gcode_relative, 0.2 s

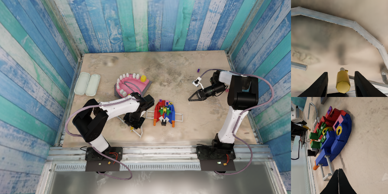R 295 -196 76, -16 85 -49, 49 -36 -79, 0. L 143 150 45, -12 20 -97, -46 -88 -12, 34. Camera -176 59 924, 50 1 -86, -1 -100 -2

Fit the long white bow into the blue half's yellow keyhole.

T2 G91 G1 X0.5 Y1.1 Z-0.7 A0.3 B-0.4 C-0.2 S0.0
